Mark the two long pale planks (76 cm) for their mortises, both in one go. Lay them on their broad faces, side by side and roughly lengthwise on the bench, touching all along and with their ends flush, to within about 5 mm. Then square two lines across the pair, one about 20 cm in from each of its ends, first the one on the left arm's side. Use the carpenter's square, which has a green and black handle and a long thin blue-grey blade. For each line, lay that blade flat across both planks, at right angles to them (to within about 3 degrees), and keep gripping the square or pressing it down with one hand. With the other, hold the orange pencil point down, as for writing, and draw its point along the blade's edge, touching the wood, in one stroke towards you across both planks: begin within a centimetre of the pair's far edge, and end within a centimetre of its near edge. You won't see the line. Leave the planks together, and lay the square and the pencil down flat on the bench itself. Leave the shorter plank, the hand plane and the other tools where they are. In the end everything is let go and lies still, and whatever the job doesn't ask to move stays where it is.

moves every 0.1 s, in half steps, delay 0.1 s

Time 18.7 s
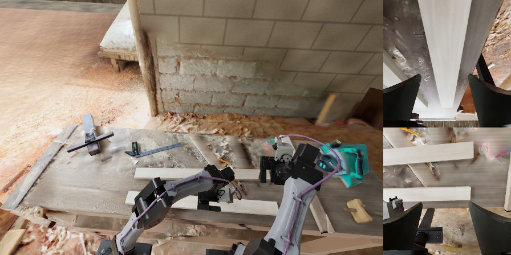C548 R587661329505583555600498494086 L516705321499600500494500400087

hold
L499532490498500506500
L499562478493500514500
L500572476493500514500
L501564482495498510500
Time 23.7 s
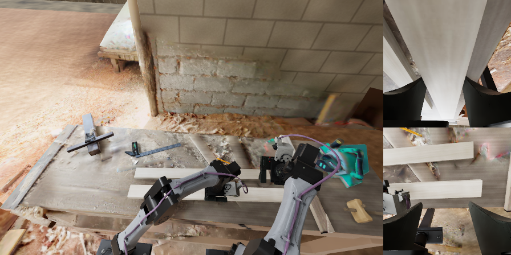C548 R587661329505583555600498494086 L525704329503600504497504400060

L493546544495500508490
L498540528498504504490
L505532518
L505528514502504498490
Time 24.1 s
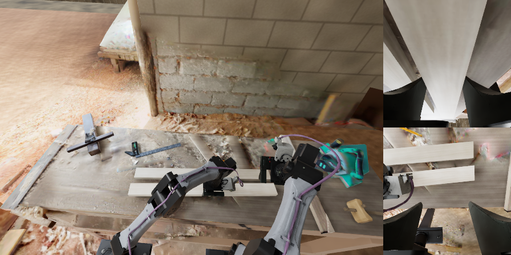C548 R587661329505583555600498494086 L523714336497600500500500400060

L499526510
L488532501498504504490
L486526501496504504490
L488514501
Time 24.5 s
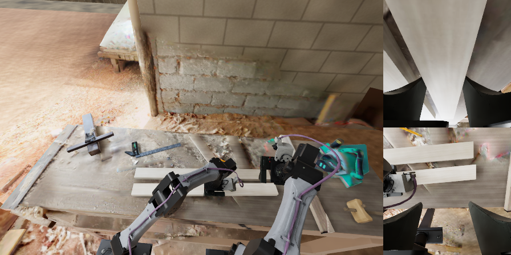C548 R587661329505583555600498494086 L524718337499600501500501400060

L492504505
L492504505
L492504505
L492504505
L492504505
L492504505
L492504503
L492504503
L492504503
L492504505
L492504503
L494504504
L494504504
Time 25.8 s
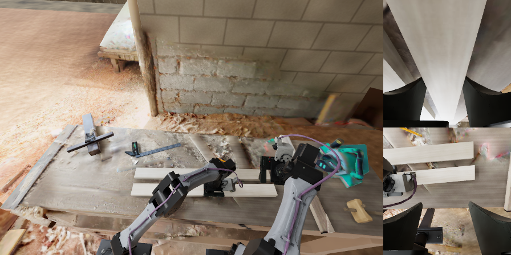C548 R587661329505583555600498494086 L524718337499600501500501400060

L492504505500502502517
L494504506500502502517
L494504504500502502515
L496504502
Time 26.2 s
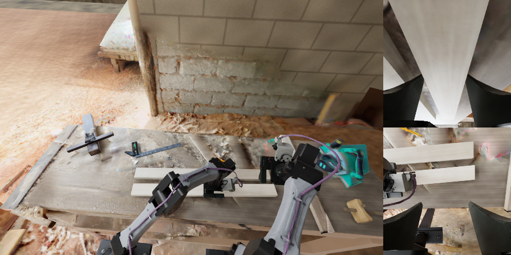C548 R587661329505583555600498494086 L524718337499600501499501400076

L496504500
L496504500
L496504498
L496504498
L496500498508500503500
L496496498516500503500
L495486492530500504500
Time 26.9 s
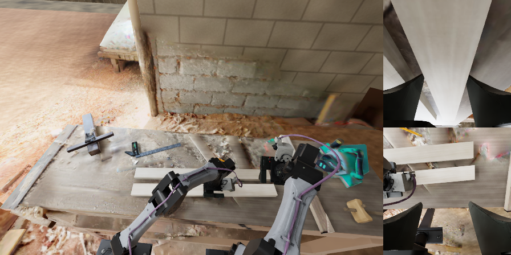C548 R587661329505583555600498494086 L524719338500600502499502400076

L492480493542498505500
L491478491548498507500
L491476491546496507500
L490476493540494505500
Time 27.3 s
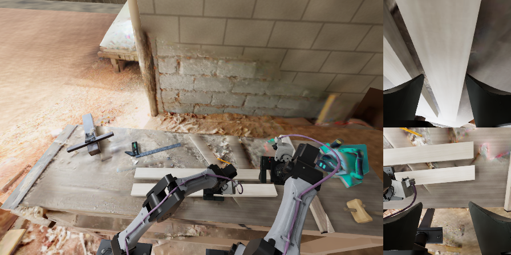C548 R587661329505583555600498494086 L524716337501598521497521402076

L490478493534494504500
L490480493526494504500
L490482493520494503500
L491484507514494501500
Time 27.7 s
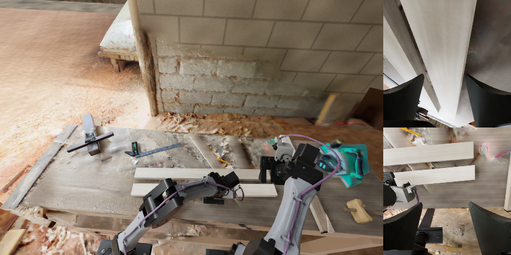C548 R587661329505583555600498494086 L524715337500593536497536407076

L495484522510496501500
L496486532506496500500
L500486538
L503486548
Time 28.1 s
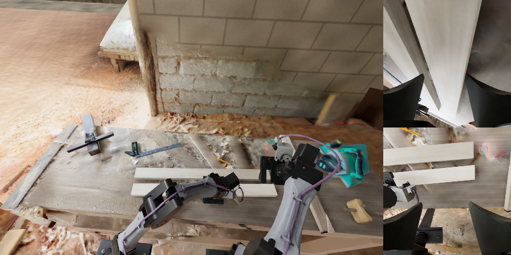C548 R587661329505583555600498494086 L523714338499592539497539408076

L502490554
L503498552
L501502550
L501504546
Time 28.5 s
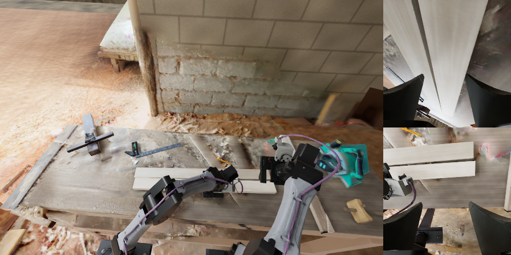C548 R587661329505583555600498494086 L523712345500592539499539408076

L499504544
L498504536
L498502530506500502500
L498502524506500502500
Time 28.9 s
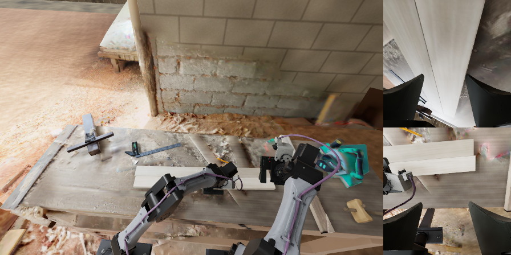C548 R587661329505583555600498494086 L524712348500592538498538408077

L497502522506500502500
L496502524506498502500
L497502522506498502500
L497502522506498502500
L497502522506498502500
L497502522506498502500
L497502522506498502500
L497502522506498502500
